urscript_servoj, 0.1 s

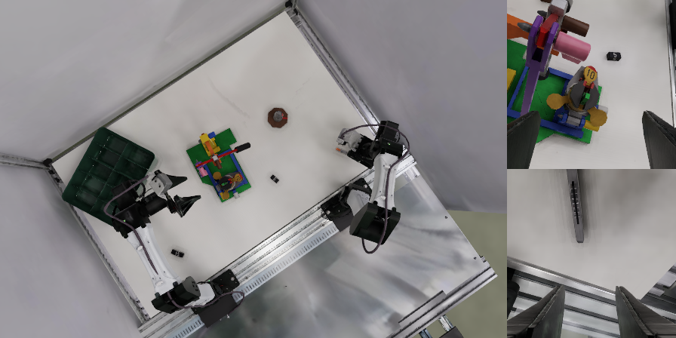R joints -53 66 40 -60 -10 -80, 96 -444 70, 17 5 -98, 45 -89 4, 40. L joints -4 107 104 -78 73 58, 340 130 281, -2 -96 -28, -93 -9 36, 75. Camera 205 -15 1425, 6 -4 -100, -56 -83 0
servoj([-0.9193, 1.1586, 0.7004, -1.0498, -0.1660, -1.3899]) # right
rq_move(136) # right
servoj([-0.0662, 1.8723, 1.8224, -1.3676, 1.2748, 1.0140]) # left
rq_move(31) # left

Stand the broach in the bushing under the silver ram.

servoj([-0.9372, 1.1455, 0.6839, -1.0621, -0.2488, -1.4779]) # right
rq_move(135) # right
rq_move(30) # left
